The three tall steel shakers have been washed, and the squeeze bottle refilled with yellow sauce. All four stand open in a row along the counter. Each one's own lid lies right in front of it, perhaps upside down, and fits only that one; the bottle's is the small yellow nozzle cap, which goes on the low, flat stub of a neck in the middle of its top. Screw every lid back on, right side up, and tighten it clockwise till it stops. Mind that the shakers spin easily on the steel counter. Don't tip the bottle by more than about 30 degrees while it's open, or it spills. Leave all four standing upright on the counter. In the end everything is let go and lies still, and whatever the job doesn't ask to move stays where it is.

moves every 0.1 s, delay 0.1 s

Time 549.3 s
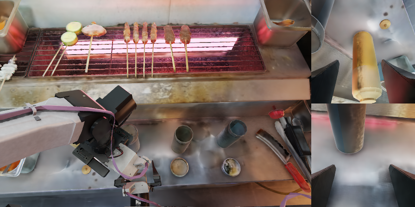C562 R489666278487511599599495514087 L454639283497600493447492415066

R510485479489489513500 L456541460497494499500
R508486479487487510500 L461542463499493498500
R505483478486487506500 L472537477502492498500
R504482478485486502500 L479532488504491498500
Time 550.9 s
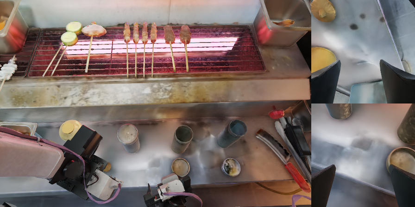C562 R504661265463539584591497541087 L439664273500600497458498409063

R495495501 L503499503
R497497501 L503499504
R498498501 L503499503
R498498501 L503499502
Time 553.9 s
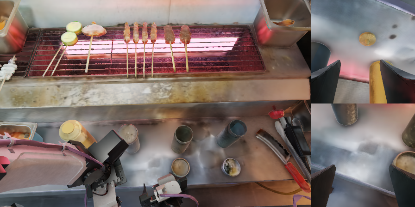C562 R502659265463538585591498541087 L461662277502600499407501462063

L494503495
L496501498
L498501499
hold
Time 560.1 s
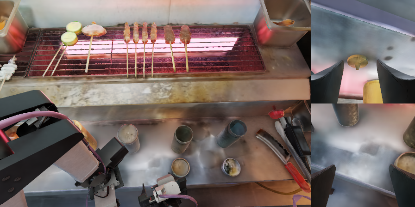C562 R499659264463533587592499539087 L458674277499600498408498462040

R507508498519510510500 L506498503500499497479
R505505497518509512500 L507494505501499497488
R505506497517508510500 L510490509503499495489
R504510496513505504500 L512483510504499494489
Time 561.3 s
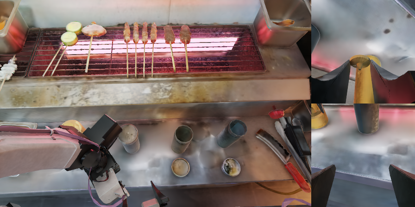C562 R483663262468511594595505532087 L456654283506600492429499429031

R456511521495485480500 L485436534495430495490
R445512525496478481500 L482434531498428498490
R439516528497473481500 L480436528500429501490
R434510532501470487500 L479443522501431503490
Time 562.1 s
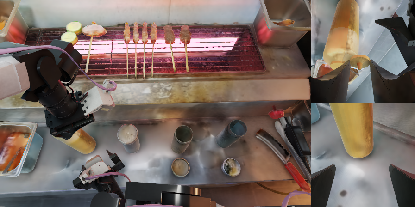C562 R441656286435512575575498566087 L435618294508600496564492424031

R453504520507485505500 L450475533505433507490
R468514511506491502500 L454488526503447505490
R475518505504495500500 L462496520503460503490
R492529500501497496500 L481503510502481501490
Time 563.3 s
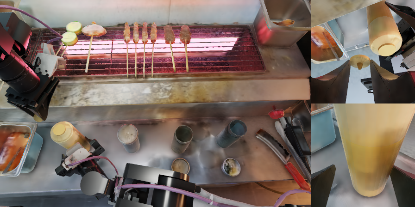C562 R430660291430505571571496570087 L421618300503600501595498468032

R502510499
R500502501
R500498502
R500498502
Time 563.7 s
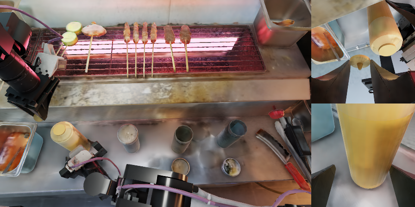C562 R431663290429507570570496572087 L421618300503600502594498467032

R501499502
hold
hold
hold
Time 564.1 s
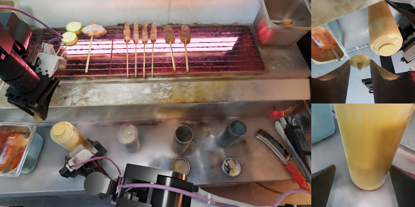C562 R431662290429506570570496572087 L421618300503600502594498467032

hold
R508497490499497502500 L506492495503477499490
R516494480498494504500 L511485491506455499490
R520495479498495502500 L514485490506437499490
R515486482498498503500 L514488492505428498490
R508478487499501503500 L513496492502425497490
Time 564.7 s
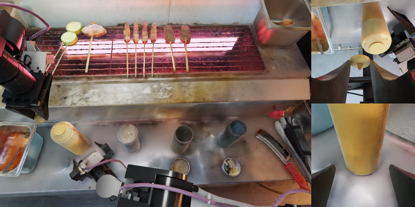C562 R439665288427506568568499573087 L426614297502600509599497512032

R506476487500502502500 L512500492499424497490
R505476487500503501500 L509501494498424497490
R508479489500505500500 L507501495497426497490
R506479491501505499500 L505501494496432498490
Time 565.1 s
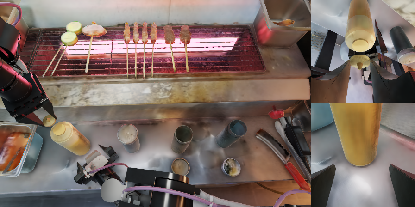C562 R442664285428508569569499572087 L432614295500600507569495573032

R504478493501506499500 L505501494496437498490
R499481494501505498500 L503504494496451499490
R496485495501504498500 L501507493496464499490
R495489496 L498509496498481499490
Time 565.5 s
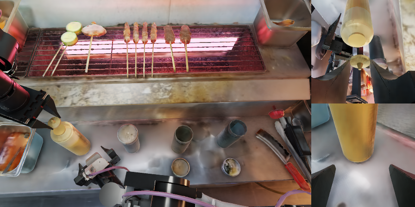C562 R444665284432510572572496569087 L436616293499600502524498597032

R493491497 L496510500500494500490
R492490497 L495506502
R495493496 L495502500
R498497495 L495501498
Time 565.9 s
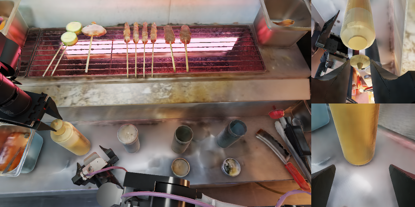C562 R442663285432508573573498569087 L436618293499600504522497597032

R499497495 L495501498
R499497495 L496501498
R498497495 L496501499
R498496497 L496501499
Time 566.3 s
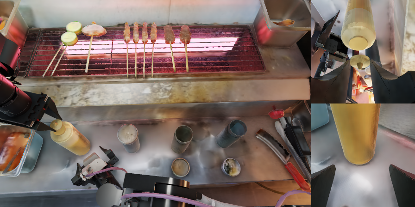C562 R442663284432509573573497568087 L435618293499600503522497598032

R499495499 L497501499
R499495501
R498495500
R498495500
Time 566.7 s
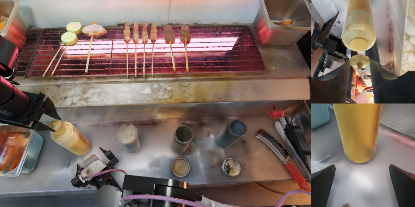C562 R442663284433509573573496568087 L435618293499600503521497598032

R498495500
R498495500
R498495500
R498496500
R498496500
R498496500
R499497500
hold
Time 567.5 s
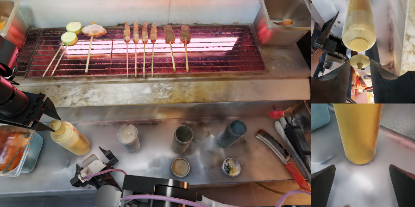C562 R442662284433509573573496568087 L434618293499600503521497598032

hold
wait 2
R483499513501498502500
R465496526503497505500
R462499532503498505500
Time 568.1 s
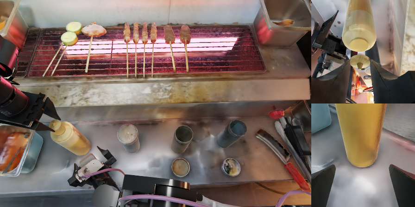C562 R434657285431504573573499569087 L434618293499600503521497598032

R478519536
R497535524501499494500
R506537512500499493500
R510534503499499493500 L500501499
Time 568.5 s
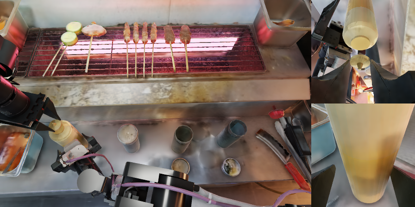C562 R428656294432501573573500568087 L434618293499600503521497598032

R510531501499499494500 L500502498
R510529502499499495500 L498505497
R510528501499499495500 L496507498
R510528502499499495492 L496507500502501500490
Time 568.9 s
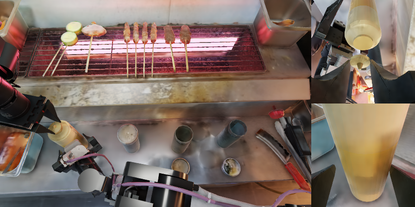C562 R428656294432501573573499568087 L434620291499600502521499598032

R510529502499500495492 L497506501503501500490
R510529502499500495483 L499505503503501500490
R510528502499500495487 L500503503503501500490
R509525501499499496470 L501501503503500500490
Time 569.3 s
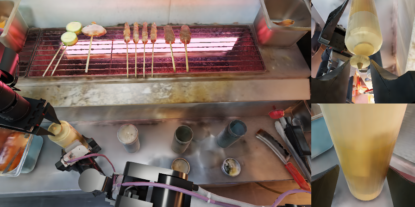C562 R429661294432503573573497568065 L433622292499600504521497598032

R505515500499499498477 L501500503
R502507501499500499483 L501499502
R502507501499500499483 L501499502
R502507501500500499483 L501499502
R502506501 L501499502
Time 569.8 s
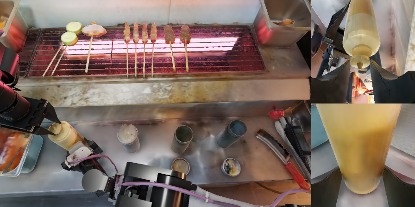C562 R430662294432504573573497568062 L433622292498600504521496598032

R503507501 L502499502
R503507501 L502499502
R503507501 L502499501
R503506501 L502499501
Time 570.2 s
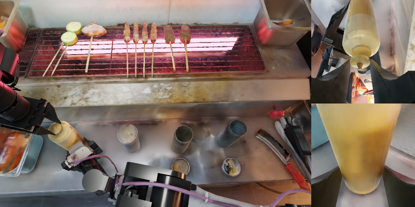C562 R430662294432503573573497568062 L433623292498600504521496598032

R503506501 L502498501
R503506501 L502498501
R502506501 L501498500
R503506501 L501498500
R503506501 L501499501
R503506501 L501499501
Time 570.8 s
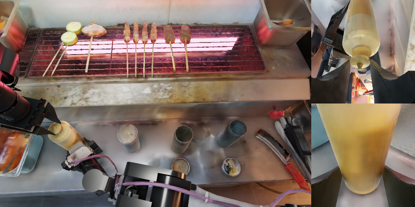C562 R430662294432503573573497569062 L433623292498600505521496598032

R503506501
R503506501 L498499502501500500490
R503506501 L495499503
R503506501 L495499503
R503506501 L495499504
R503506501 L496499503
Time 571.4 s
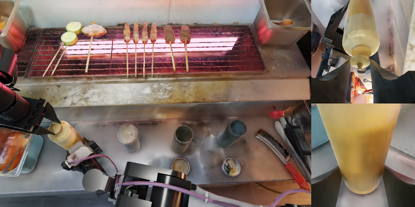C562 R429662294431503573573497569062 L432622292499600505520495598032

R503506501 L496499504
R503506501 L496499504
R503506501 L497499504
R503506501 L498499504
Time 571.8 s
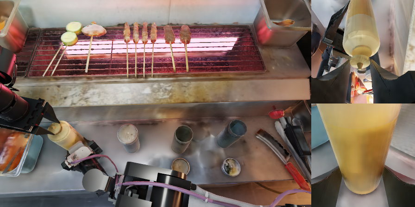C562 R429662294431503573573497569062 L432622292499600505521495598032

R503506501 L498499504
R503506501 L498499503
R503506501 L498499503
R503506501 L499499503
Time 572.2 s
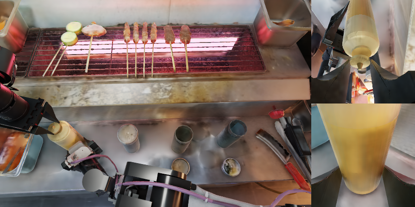C562 R429662294431503573573497569062 L432622293499600506521495598032

R503506500
R503506500
R503506501
R503506501
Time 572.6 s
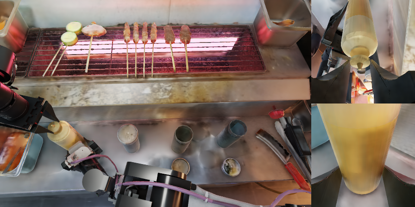C562 R429662294431503573573497569062 L431622293499600506521495598032

R503506500 L498500500
R503506500 L497500500
R503506501 L497500500
R503506500 L497500500
R503506500
R503506501
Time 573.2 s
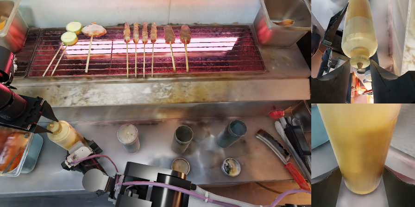C562 R429662294431503573573497569062 L431622294499600506521495598032

R503506501
R503506500
R503506500
R503506500
R503506500
R503506500
R503506500 L499502500
R503506500 L499503501499500501490
R503506500 L499505500
R503506500 L500507500497500501490
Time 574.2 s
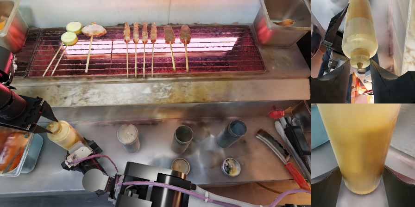C562 R429662294431503573573497569062 L430623294499600505521495598032

R503506500 L500506499
R503506500 L500505498
R503506500 L499503499
R503506500 L499502499
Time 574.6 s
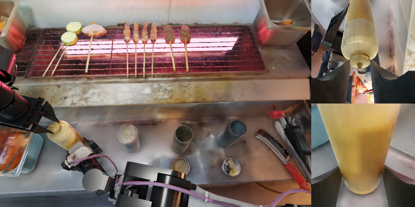C562 R429662294431503572572496569062 L430624294499600503521497598032

R503505500 L499502499
R503506500 L499502499
R503506500 L499502499
R503506500 L498502499
R503506500 L498502499
R503506500 L498502499
R503506500 L498502498
R503506500 L498502498
R504506500 L498502498
R504506500 L498501498
R504506500 L498501498
R504506500 L498501498
R504505500 L498501498
R504505500 L499501498
R504506500 L499501498
R504506500 L499501498
R504506500 L499501499
R504506500
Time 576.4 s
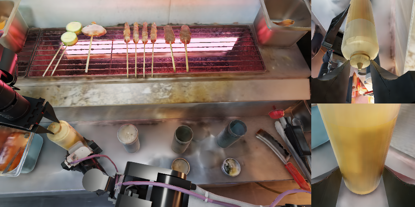C562 R429662294431503572572496569062 L430625294498600503521498598032

R504506500
R504506500
R504506500 L500501500500501499490
R504506500 L501503500500503499490
R504506500 L500504500500506499490
R504505500 L500504500499510499490
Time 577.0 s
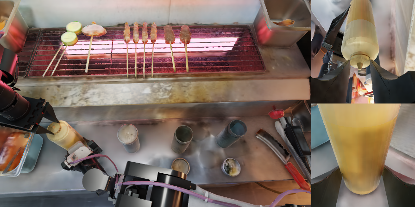C562 R429662294431503572572496569062 L430625294498600503523497597032

R504506500 L500502500499524499490
R504505500 L500501501499537499490
R504505500 L500501502499553500490
R503505499 L499501503499564500490
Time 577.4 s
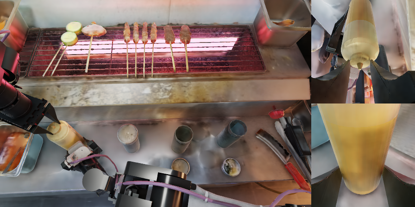C562 R429662294431503572572496569062 L430625294500600504554497584031

R503505499 L499501503499568500490
R504505500 L499501503499567500490
R503505500 L499501502499566500490
R503505499 L500501502499565500490
